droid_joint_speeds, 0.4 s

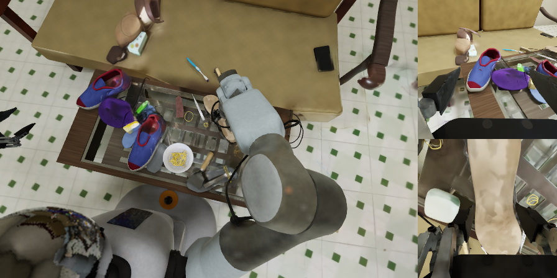R joints -98 -74 48 95 -47 44 13, 505 -175 139, 9 7 -99, -57 82 0, 57. L joints 123 -55 -121 -120 -67 35 55, 294 456 330, 89 -36 -29, -36 -93 4, 92. Camera 201 -183 945, 24 5 -97, 23 -97 0

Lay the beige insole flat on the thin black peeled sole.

[-0.07, -0.14, -0.14, 0.00, 0.07, -0.19, 0.06, 0.76, 0.00, 0.00, 0.00, 0.00, 0.00, 0.00, 0.00, 0.00]
